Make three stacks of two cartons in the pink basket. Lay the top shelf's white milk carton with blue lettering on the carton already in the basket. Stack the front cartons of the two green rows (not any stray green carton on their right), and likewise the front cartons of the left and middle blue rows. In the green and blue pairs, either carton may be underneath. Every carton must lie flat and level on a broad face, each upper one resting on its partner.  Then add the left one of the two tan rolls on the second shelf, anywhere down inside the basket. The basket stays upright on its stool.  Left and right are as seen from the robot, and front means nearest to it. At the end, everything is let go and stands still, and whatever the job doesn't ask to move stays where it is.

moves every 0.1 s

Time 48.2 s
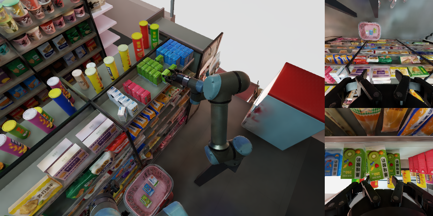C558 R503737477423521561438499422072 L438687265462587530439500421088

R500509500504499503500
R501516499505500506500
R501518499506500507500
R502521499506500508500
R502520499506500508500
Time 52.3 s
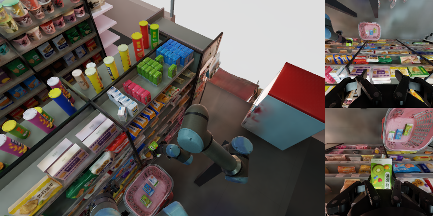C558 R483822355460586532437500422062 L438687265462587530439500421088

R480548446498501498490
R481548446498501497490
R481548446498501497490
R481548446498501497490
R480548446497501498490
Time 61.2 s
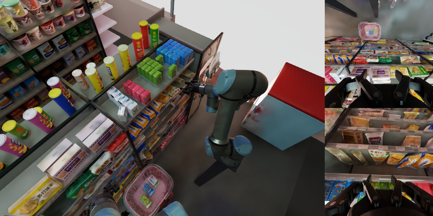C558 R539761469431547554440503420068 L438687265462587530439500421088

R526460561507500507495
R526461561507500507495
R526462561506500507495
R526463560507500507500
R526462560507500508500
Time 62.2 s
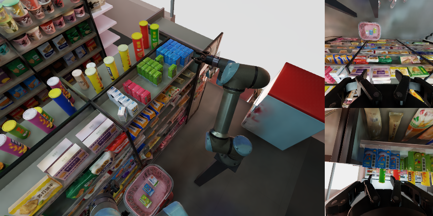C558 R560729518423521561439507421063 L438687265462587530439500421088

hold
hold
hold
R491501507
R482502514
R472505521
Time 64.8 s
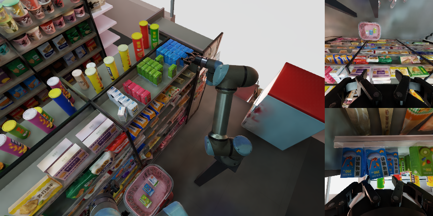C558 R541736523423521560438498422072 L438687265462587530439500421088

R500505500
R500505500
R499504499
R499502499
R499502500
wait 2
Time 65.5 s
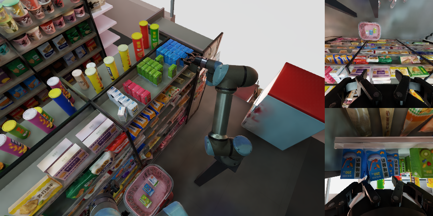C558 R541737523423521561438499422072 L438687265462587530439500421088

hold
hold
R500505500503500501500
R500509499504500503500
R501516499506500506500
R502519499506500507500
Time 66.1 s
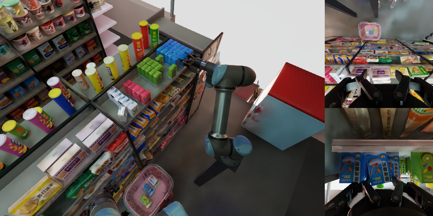C558 R540741523423514562438500422072 L438687265462587530439500421088

R502521500506500508500
R501520499506499508500
R501515500505500506500
R502511500503500504500
R501504500501500502472
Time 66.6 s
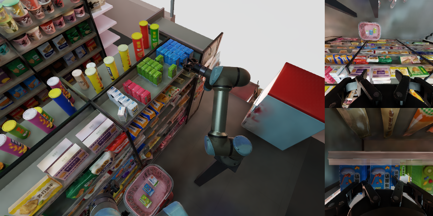C558 R541748523422502562438500422072 L438687265462587530439500421088

R501501500501500501472
R501499500501500500473
R501498500500500500482
R501498500500500500483
R501498500500500500483
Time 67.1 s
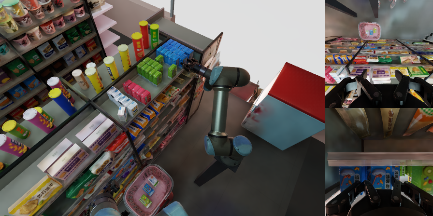C558 R541748523421502562438500421062 L438687265462587530439500421088

R501486500
R502474499
R507463490499500498490
R513463481498500497490
R524478461495500492490
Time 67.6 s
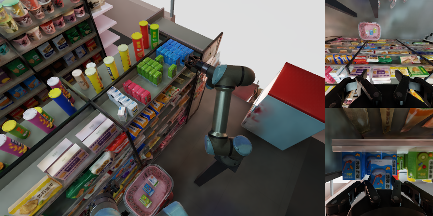C558 R544737518422506562438499422062 L438687265462587530439500421088

R532494447492500490490
R531510434490500487490
R525514433490500487490
R509524433490500486490
R498530436490500486490
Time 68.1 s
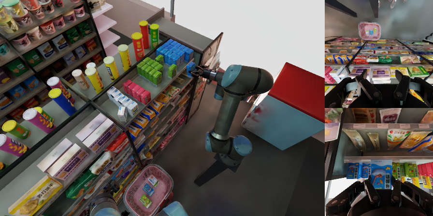C558 R554744489425531559438499422062 L438687265462587530439500421088

R483537441491500487490
R476540444491500488490
R471542447492500489490
R470542447492500489490
R470542448492500489490
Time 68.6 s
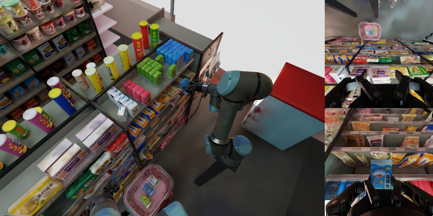C558 R543763464433552553438500422062 L438687265462587530439500421088

R469542447491500489490
R470542448491500489490
R470543447491500489490
R470543448492500489490
R470543447492500490490
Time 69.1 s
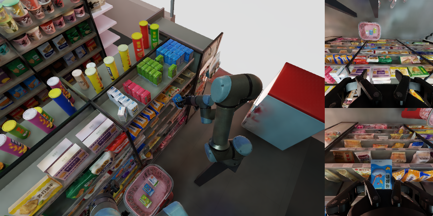C558 R529782440444570544438500422062 L438687265462587530439500421088

R470543447493500491490
R471543447493500492490
R471543447494500493490
R472543447494500493490
R472543446495500494490
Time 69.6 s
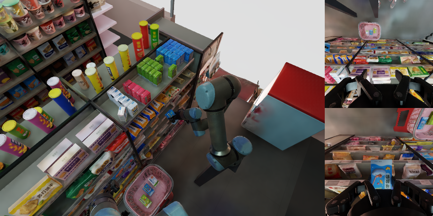C558 R515802415454581536438499422062 L438687265462587530439500421088

R472542447496500495490
R472543447497501496490
R472543447497501496490
R473542446498501497490
R473542446498500497490
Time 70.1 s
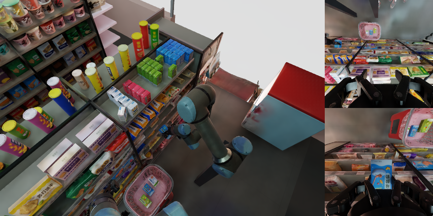C558 R503822390459585533437500422062 L438687265462587530439500421088

R473542446
R473542446498501498490
R473542446498501498490
R473542446498501497490
R473543446498500497490
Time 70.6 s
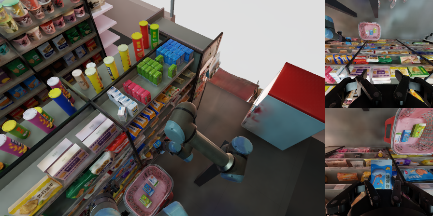C558 R490841366463588530437500423062 L438687265462587530439500421088

R474543445498501498490
R473543446498501498490
R474542446498501498490
R473542446498500497490
R474543446498500497490
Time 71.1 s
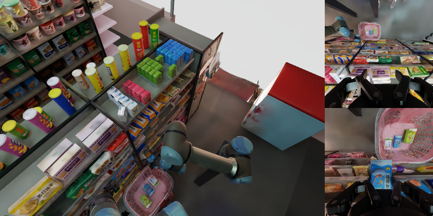C558 R478861341467590528436500423062 L438687265462587530439500421088

R473543446498500498490
R473543446498501498490
R474542446498501498490
R474541447498501497490
R478536454
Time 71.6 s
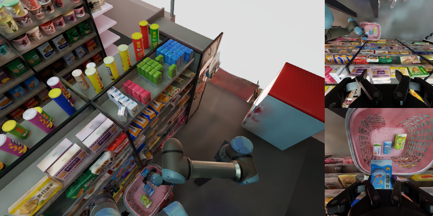C558 R466880316470592525435500424062 L438687265462587530439500421088

R480531461499500498490
R489518478
R495507491
hold
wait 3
R500511496496500497490
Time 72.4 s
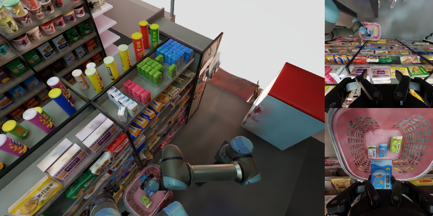C558 R462887308472593524435500424062 L438687265462587530439500421088

R501522492492500494490
R502542485486500489490
R504552481483500485490
R503563480482500485490
R503565482484499486490
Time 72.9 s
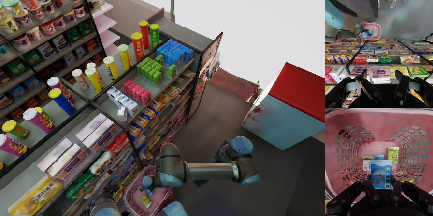C558 R463907301490599502435495424062 L438687265462587530439500421088

R502569488489499491490
R502569493493499494490
R502568497498500498490
R502564499
R501552499
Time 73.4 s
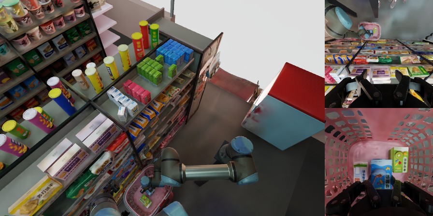C558 R463937299497600494435494424062 L438687265462587530439500421088

R502541499
R501526499
R501520500
R501511500
R502506500
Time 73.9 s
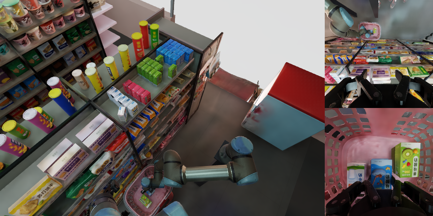C558 R463948299497600494435494424062 L438687265462587530439500421088

R502501499499500500514
R502501499499500500510
R501500499500500500510
hold
hold
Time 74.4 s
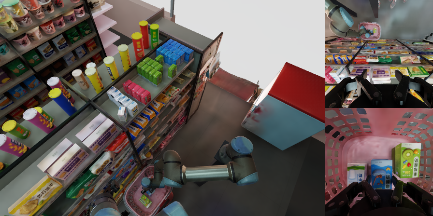C558 R464948299497600494435494424072 L438687265462587530439500421088

hold
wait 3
R500486500
R500471501
R499448501
R497435500
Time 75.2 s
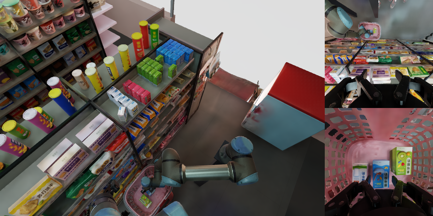C558 R464936299497600494435494424072 L438687265462587530439500421088

R497426500
R497425500
R498424500
R498424501
R498424504
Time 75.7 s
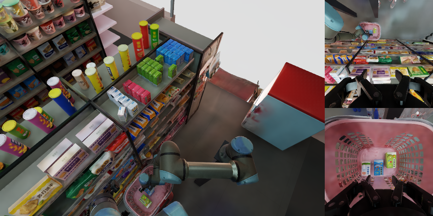C558 R464902299497600494435494424072 L438687265462587530439500421088

R498425507501499502500
R498425513502498504500
R498426517503497505500
R497427524504496506500
R497429527504495507500
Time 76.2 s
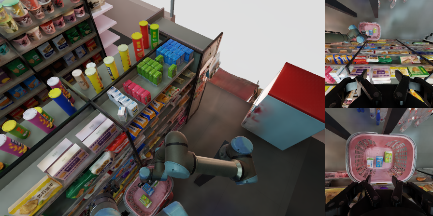C558 R464868306491600498438493422072 L438687265462587530439500421088

R497430531505495508500
R498431531505495509500
R498431532505495509500
R498431532505494509500
R497430533505495508500
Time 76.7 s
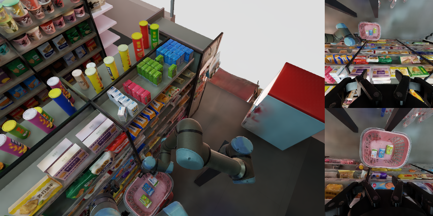C558 R463837320478597504446491416072 L438687265462587530439500421088

R498431533506495508500
R498431533505495508500
R498431532505494509500
R498430532505494509500
R498431531506495509500
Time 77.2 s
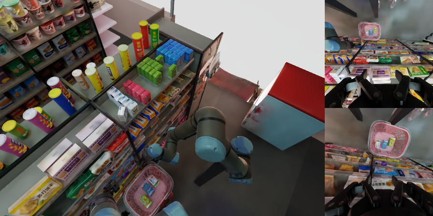C558 R462806335464593509455491411072 L438687265462587530439500421088

R499431532506495508500
R499431532505495508500
R499431532505495508500
R499431531505495509500
R499431532505495509500
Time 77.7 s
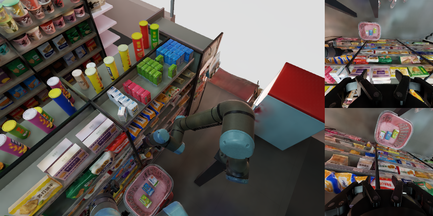C558 R462774349451586513463494407072 L438687265462587530439500421088

R499431532505494508500
R499431532505494508500
R498430532506494509500
R496431533505495509500
R494432535505495508500
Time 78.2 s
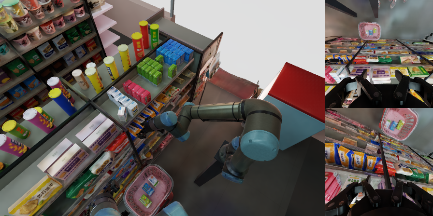C558 R461744364439578515472497404072 L438687265462587530439500421088

R488437540505496507500
R483442544505496507500
R470461549503497505500
R462477551501498503500
R463494543
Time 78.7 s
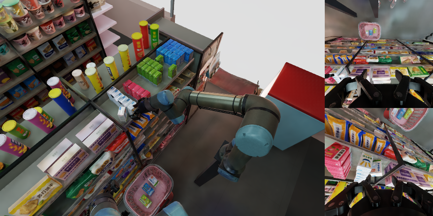C558 R449724385433572516477499403072 L438687265462587530439500421088

R471498533
R485501516
R493501507
hold
hold
R490506501499497492500
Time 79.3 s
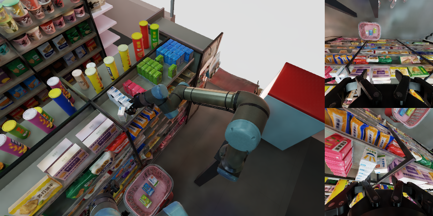C558 R443724391433573515477499403072 L438687265462587530439500421088

R481511502498494483500
R468516504497489473500
R464520504496488468500
R466524504496489472500
R473529503497492478500
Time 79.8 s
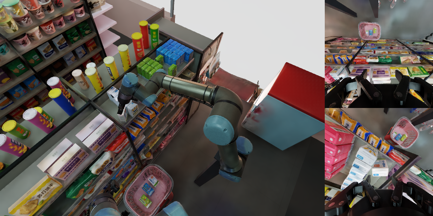C558 R430733392466594503492500400072 L438687265462587530439500421088

R485527502499495489500
R492523501500498495500
R499519500
R499518500
R500511500500500500472
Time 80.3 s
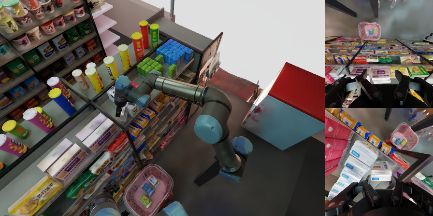C558 R427742393472596501495500400071 L438687265462587530439500421088

R500505500500500500472
R500500500500500500474
R501500500500500500483
R500499499500502500483
R499499498500504500483
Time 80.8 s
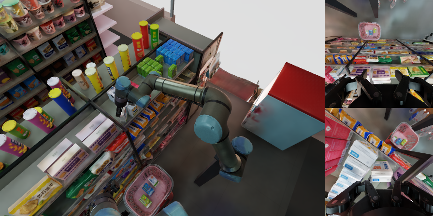C558 R427742393472596502493500400062 L438687265462587530439500421088

R497499498500514500490
R496498498500523500490
R496498501500532500490
R497499502500536500490
R498501503500531500490
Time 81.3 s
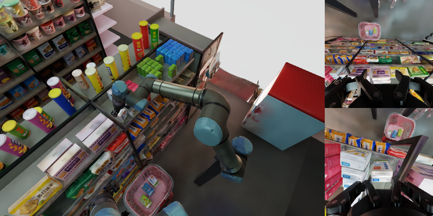C558 R426742393476596512454500411061 L438687265462587530439500421088

R499502501500524500490
R500501501500511500514
R500500500500504500511
R500500500500500500511
hold
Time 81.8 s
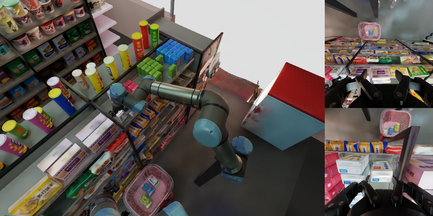C558 R425742393478596516441500419073 L438687265462587530439500421088

hold
hold
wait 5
R501501500502500502500
R501501500503500503500
R504501497508500511500
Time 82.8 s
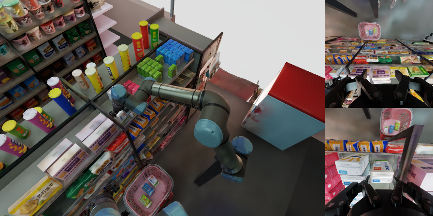C558 R426743393475595519440500420072 L438687265462587530439500421088

R506499495512500517500
R508500493515500520500
R507500494514500518500
R504500496508499511500
R502499498503499505500
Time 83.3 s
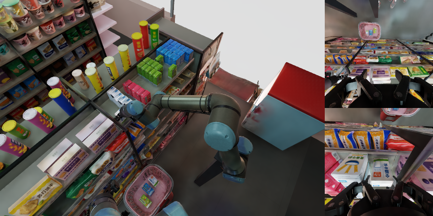C558 R428744391453581535441500419072 L438687265462587530439500421088

R500498500
hold
hold
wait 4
R500500499500500500472
R499499499500500500472
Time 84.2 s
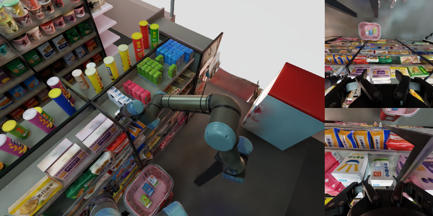C558 R428743391452581534441500419067 L438687265462587530439500421088

R499499499500500500473
R500499499500500500483
R500499499500500500483
R500499499500500500483
R500486499
R500473499
R507459495
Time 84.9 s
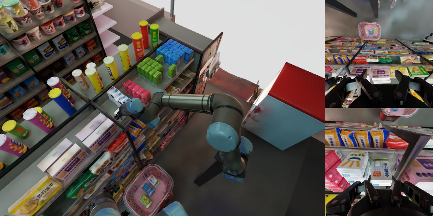C558 R429737390452581534441500419062 L438687265462587530439500421088

R513456490500499500490
R533466475500496500490
R547480463500494500490
R559493454500491499490
R559495454500489499490
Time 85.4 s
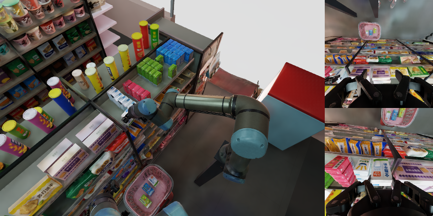C558 R447726376450581530448500415062 L438687265462587530439500421088

R560502454499484497490
R560506454498480496490
R552524458499473494490
R544539460500468494490
R527559468501465494490
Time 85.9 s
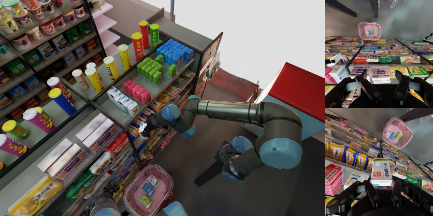C558 R470736356449586509485502401062 L438687265462587530439500421088

R516565473501465495490
R508573477501464495490
R509573477501464495490
R509573478502464495490
R509573478502464495490
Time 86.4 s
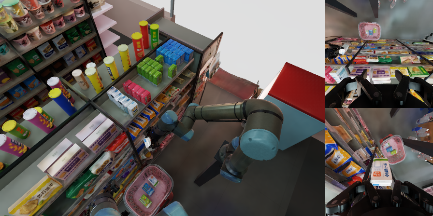C558 R475768346458590484541503409062 L438687265462587530439500421088

R508574478502463496490
R508574478502463496490
R508573478502463497490
R507572478502463497490
R506572479502462497490
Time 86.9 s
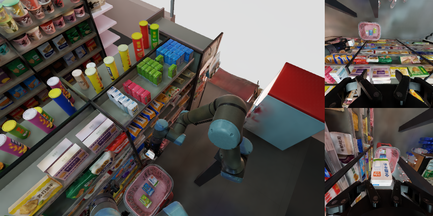C558 R479801336478592468585502448062 L438687265462587530439500421088

R506572480502462498490
R505571481503462498490
R506570482502463499490
R505569482502462499490
R505569483502462500490
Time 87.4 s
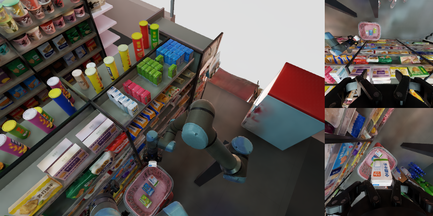C558 R481833327501594465600501505062 L438687265462587530439500421088

R504569482502462500490
R505569483502463500490
R504568483502463500490
R504568484502463500490
R504557486502469500490
